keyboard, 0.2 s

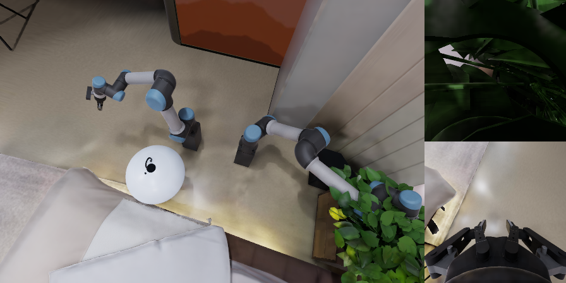R -816 1310 888, -40 92 1, -9 -5 99, 50. L 977 1183 36, 39 82 -43, -82 9 -56, 11. Camera 1629, 0 91 42, 100 0 0

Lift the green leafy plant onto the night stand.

R> a43 f24 w40 e6 j1 x1 L> d10 f8 w7 k1 j2 x11
